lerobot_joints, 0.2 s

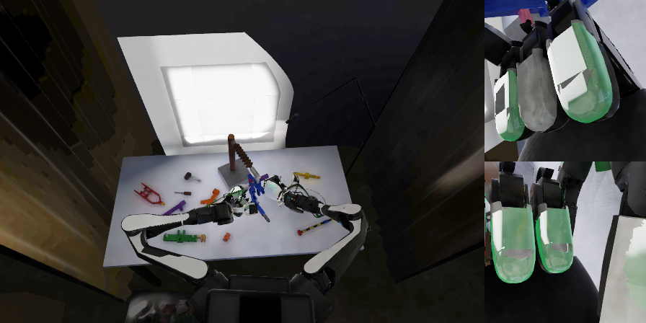R joints -43 -77 79 -28 25 -110, 535 -123 28, 32 -11 -94, -28 -96 2, 17, tips 45 98 72, 49 55 77, 24 79 11, 36 79 -5, 51 78 -21. L joints 1 -54 23 29 70 -149, 382 43 268, 95 -31 2, 1 -1 -100, 0, tips 22 -88 63, 22 -60 66, 16 -78 7, 32 -76 -5, 50 -74 -17. Camera -192 45 1306, 56 2 -83, 3 -100 0
{"right_j1.pos": -43.3, "right_j2.pos": -76.9, "right_j3.pos": 79.4, "right_j4.pos": -27.7, "right_j5.pos": 25.2, "right_j6.pos": -110.0, "right_grip.pos": 18, "right_thumb_x.pos": 45.1, "right_thumb_y.pos": 97.7, "right_thumb_z.pos": 71.8, "right_index_x.pos": 49.1, "right_index_y.pos": 54.8, "right_index_z.pos": 76.5, "right_middle_x.pos": 24.3, "right_middle_y.pos": 78.9, "right_middle_z.pos": 10.7, "right_ring_x.pos": 36.1, "right_ring_y.pos": 79.1, "right_ring_z.pos": -5.5, "right_little_x.pos": 50.8, "right_little_y.pos": 77.7, "right_little_z.pos": -20.7, "left_j1.pos": 1.3, "left_j2.pos": -53.6, "left_j3.pos": 23.0, "left_j4.pos": 28.6, "left_j5.pos": 69.9, "left_j6.pos": -149.0, "left_grip.pos": 0, "left_thumb_x.pos": 21.6, "left_thumb_y.pos": -87.9, "left_thumb_z.pos": 63.2, "left_index_x.pos": 21.5, "left_index_y.pos": -59.9, "left_index_z.pos": 65.6, "left_middle_x.pos": 15.9, "left_middle_y.pos": -77.6, "left_middle_z.pos": 7.0, "left_ring_x.pos": 32.4, "left_ring_y.pos": -76.4, "left_ring_z.pos": -5.2, "left_little_x.pos": 49.5, "left_little_y.pos": -74.3, "left_little_z.pos": -17.5}

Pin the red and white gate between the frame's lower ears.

{"right_j1.pos": -42.4, "right_j2.pos": -75.5, "right_j3.pos": 78.3, "right_j4.pos": -27.3, "right_j5.pos": 25.2, "right_j6.pos": -110.6, "right_grip.pos": 0, "right_thumb_x.pos": 45.1, "right_thumb_y.pos": 98.2, "right_thumb_z.pos": 72.0, "right_index_x.pos": 49.1, "right_index_y.pos": 54.6, "right_index_z.pos": 76.6, "right_middle_x.pos": 24.3, "right_middle_y.pos": 78.9, "right_middle_z.pos": 10.7, "right_ring_x.pos": 36.1, "right_ring_y.pos": 79.1, "right_ring_z.pos": -5.4, "right_little_x.pos": 50.8, "right_little_y.pos": 77.7, "right_little_z.pos": -20.7, "left_j1.pos": 1.3, "left_j2.pos": -53.6, "left_j3.pos": 23.0, "left_j4.pos": 28.6, "left_j5.pos": 69.9, "left_j6.pos": -149.0, "left_grip.pos": 0, "left_thumb_x.pos": 21.7, "left_thumb_y.pos": -87.9, "left_thumb_z.pos": 63.1, "left_index_x.pos": 21.5, "left_index_y.pos": -59.8, "left_index_z.pos": 65.7, "left_middle_x.pos": 15.9, "left_middle_y.pos": -77.6, "left_middle_z.pos": 7.0, "left_ring_x.pos": 32.4, "left_ring_y.pos": -76.4, "left_ring_z.pos": -5.2, "left_little_x.pos": 49.6, "left_little_y.pos": -74.3, "left_little_z.pos": -17.5}
